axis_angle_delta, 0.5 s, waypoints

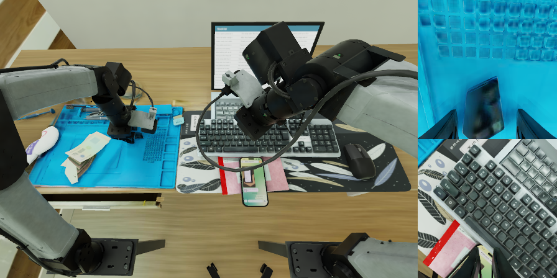R 294 -75 179, 29 28 -92, 70 -72 0, 12. L 346 264 18, -3 0 -100, -100 -3 3, 48. Camera 55 0 564, 45 2 -89, 1 -100 -1

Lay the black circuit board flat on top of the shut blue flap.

right rotation: -0.53 0.85 0.05 0.1; gripper: 1.2
left position: 0.0 0.0 -0.3; rotation: -0.10 -0.99 0.00 0.6; gripper: 4.8
